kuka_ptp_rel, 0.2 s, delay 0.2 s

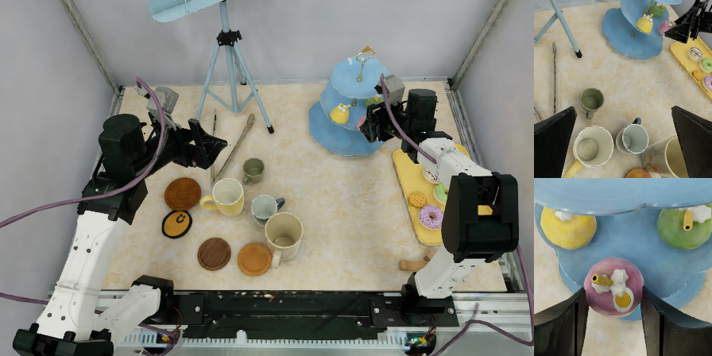R joints 0 96 63 1 -24 -12, 472 -237 134, 77 42 -48, 45 -89 -5, 45. L joints -12 54 63 -25 28 -14, 290 165 325, 75 -62 -25, -52 -77 37, 89. Camera -160 12 950, 49 4 -87, 1 -100 -4

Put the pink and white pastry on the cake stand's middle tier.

R: PTP_REL {A1 0.26, A2 0.95, A3 0.50, A4 -0.12, A5 0.38, A6 -0.27}
R: GRIP(40.2)
